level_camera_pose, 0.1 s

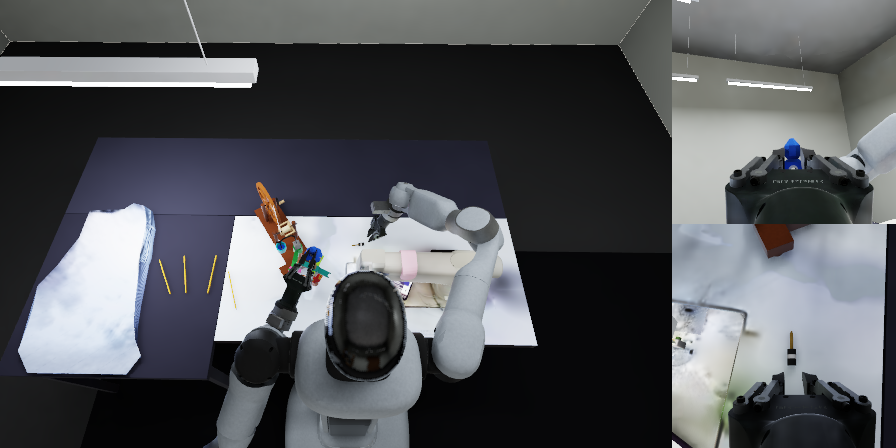R 130 1373 720, -35 94 -6, -15 1 99, 22. L -76 1036 499, 42 -35 84, 90 9 -42, 19. Camera 1427, 0 87 50, 100 0 0
R532843430465594494485501599022 L481759375542465584590509458019

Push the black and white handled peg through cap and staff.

R533843430465594494485501599021 L481761375542465584590509458000
